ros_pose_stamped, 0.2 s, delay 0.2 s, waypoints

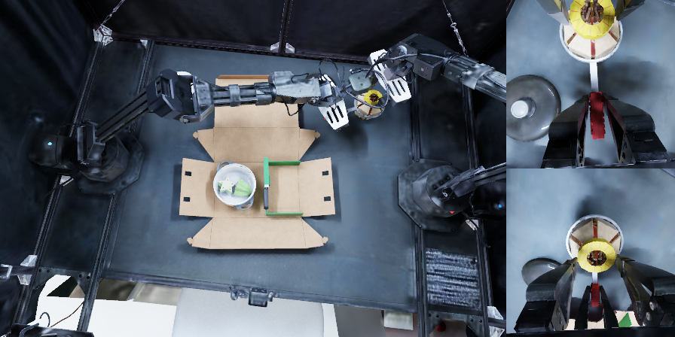R 251 -274 90, -1 -3 -100, -90 -43 2, 50. L 211 -186 55, 23 -51 -83, -91 -42 0, 18. Camera -243 30 897, 29 2 -96, 10 -99 1
right_pose: {position: {x: 0.2506, y: -0.2738, z: 0.0904}, orientation: {x: 0.844, y: -0.536, z: 0.005, w: 0.013}}
right_gripper: {position: 0.0496}
left_pose: {position: {x: 0.2105, y: -0.1858, z: 0.0546}, orientation: {x: 0.804, y: -0.516, z: 0.247, w: 0.161}}
left_gripper: {position: 0.0179}

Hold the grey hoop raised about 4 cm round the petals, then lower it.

right_pose: {position: {x: 0.2511, y: -0.2738, z: 0.0906}, orientation: {x: 0.844, y: -0.536, z: 0.004, w: 0.012}}
right_gripper: {position: 0.0085}
left_pose: {position: {x: 0.2105, y: -0.1895, z: 0.0798}, orientation: {x: 0.801, y: -0.512, z: 0.259, w: 0.171}}
left_gripper: {position: 0.0000}
